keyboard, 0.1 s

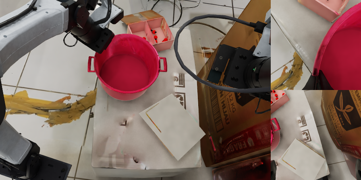R 249 397 221, 14 87 47, 95 1 -31, 98. L -35 584 410, 35 90 27, 77 -11 -63, 3. Camera 1049, 9 91 41, 100 -10 0

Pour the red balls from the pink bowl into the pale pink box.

L> f5 x3
